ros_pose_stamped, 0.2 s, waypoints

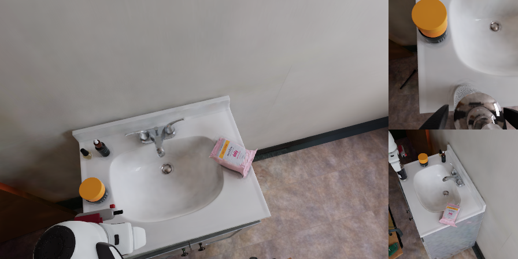R 291 173 125, 8 -1 -100, -13 -99 0, 84. Camera 179 -40 894, 45 -12 -89, -30 -95 -2
pose: {position: {x: 0.2909, y: 0.1732, z: 0.1254}, orientation: {x: 0.997, y: -0.067, z: 0.042, w: 0.004}}
gripper: {position: 0.0838}

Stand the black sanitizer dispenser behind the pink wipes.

pose: {position: {x: 0.2896, y: 0.1741, z: 0.1230}, orientation: {x: 0.997, y: -0.067, z: 0.043, w: 0.002}}
gripper: {position: 0.0846}
